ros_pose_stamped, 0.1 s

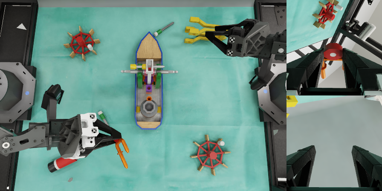R 127 -186 198, 41 74 -53, -56 66 50, 46. L -142 78 203, 5 -85 -53, 39 -47 79, 23. Camera -133 2 687, 19 1 -98, 1 -100 -1
right_pose: {position: {x: 0.1273, y: -0.1861, z: 0.1975}, orientation: {x: -0.189, y: 0.853, z: 0.365, w: 0.321}}
right_gripper: {position: 0.0460}
left_pose: {position: {x: -0.1415, y: 0.0784, z: 0.2033}, orientation: {x: 0.855, y: 0.186, z: -0.075, w: 0.479}}
left_gripper: {position: 0.0234}

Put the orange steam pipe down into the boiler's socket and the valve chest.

right_pose: {position: {x: 0.1433, y: -0.1897, z: 0.1965}, orientation: {x: -0.228, y: 0.835, z: 0.355, w: 0.351}}
right_gripper: {position: 0.0458}
left_pose: {position: {x: -0.1319, y: 0.0745, z: 0.1922}, orientation: {x: 0.862, y: 0.132, z: -0.032, w: 0.488}}
left_gripper: {position: 0.0102}
